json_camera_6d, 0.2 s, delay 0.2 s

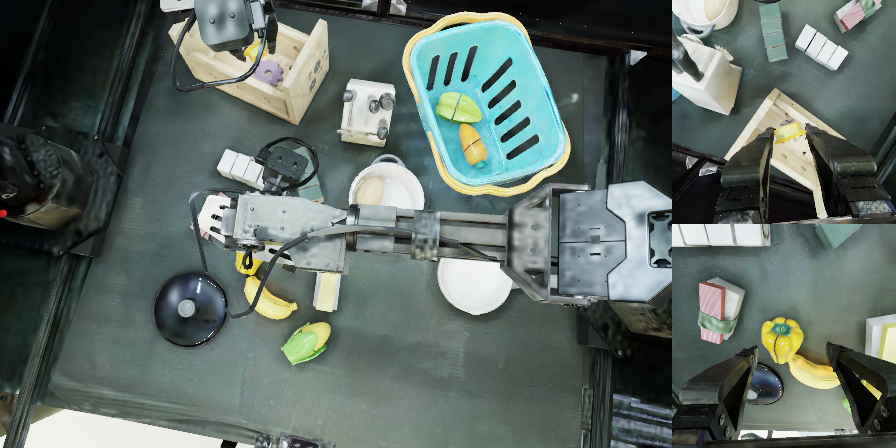R -113 30 641, -13 14 98, 93 37 7, 67. L -107 -230 564, 14 41 90, -97 24 4, 28. Camera 699, 0 -20 -98
{"right": {"position": [-0.113, 0.030, 0.641], "rotation": [0.351, -0.919, 0.179, 0.927, 0.368, 0.072], "gripper": 0.067}, "left": {"position": [-0.107, -0.230, 0.564], "rotation": [0.197, 0.878, -0.436, -0.970, 0.238, 0.041], "gripper": 0.028}}

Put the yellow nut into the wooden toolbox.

{"right": {"position": [-0.119, 0.035, 0.628], "rotation": [0.338, -0.922, 0.189, 0.927, 0.361, 0.101], "gripper": 0.067}, "left": {"position": [-0.132, -0.270, 0.600], "rotation": [-0.018, 0.957, -0.290, -0.999, -0.032, -0.042], "gripper": 0.000}}
